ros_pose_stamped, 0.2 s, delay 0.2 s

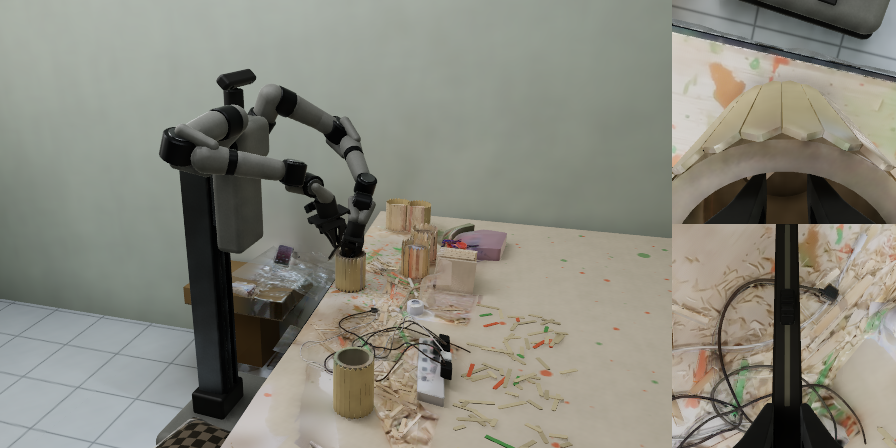R 382 -191 232, 19 16 -97, 63 74 24, 11. L 342 18 91, -23 -6 -97, -30 96 1, 17. Camera 909 -1657 857, -32 88 -34, 94 34 0
right_pose: {position: {x: 0.3821, y: -0.1913, z: 0.2323}, orientation: {x: 0.344, y: 0.931, z: 0.109, w: 0.060}}
right_gripper: {position: 0.0110}
left_pose: {position: {x: 0.3419, y: 0.0181, z: 0.0910}, orientation: {x: 0.149, y: -0.982, z: 0.015, w: 0.119}}
left_gripper: {position: 0.0169}

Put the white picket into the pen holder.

right_pose: {position: {x: 0.3821, y: -0.1916, z: 0.2322}, orientation: {x: 0.344, y: 0.931, z: 0.108, w: 0.060}}
right_gripper: {position: 0.0000}
left_pose: {position: {x: 0.3431, y: 0.0177, z: 0.1125}, orientation: {x: 0.145, y: -0.982, z: 0.018, w: 0.117}}
left_gripper: {position: 0.0185}
